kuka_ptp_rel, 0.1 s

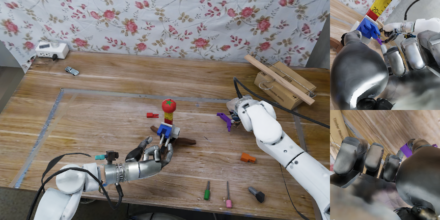R joints -23 -51 -49 -98 -54 -17 46, 616 -272 56, 0 -1 -100, -100 5 0, 14, tips 34 -147 241, 32 -170 241, 29 -143 144, 51 -138 138, 63 -148 117. L joints 75 19 9 -120 -173 1 57, 449 9 164, 95 -30 0, -30 -95 0, 55, tips -49 138 232, -47 204 231, -14 157 133, 6 159 130, 23 168 117. Camera 36 -36 891, 60 4 -80, 6 -100 0

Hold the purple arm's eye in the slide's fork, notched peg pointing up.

R: GRIP(0.0)
L: GRIP(57.5)
